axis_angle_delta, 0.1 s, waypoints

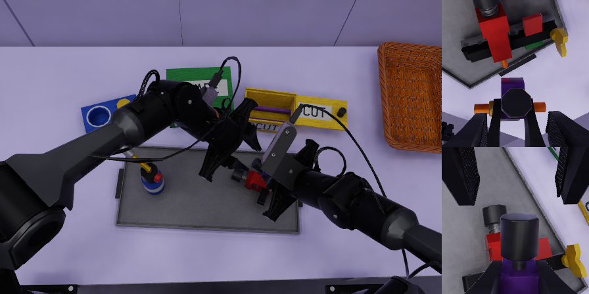R 250 -135 127, 44 35 -82, 82 -53 22, 22. L 270 -84 170, -14 -56 -81, 82 -52 22, 40. Camera -4 -6 855, 39 -4 -92, -1 -100 4

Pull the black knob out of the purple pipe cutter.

right position: 0.0 0.1 0.0; rotation: -0.83 -0.32 0.45 0.2; gripper: 0.0
left position: -0.2 -1.0 -1.4; rotation: 0.27 -0.48 -0.83 1.2; gripper: 4.0
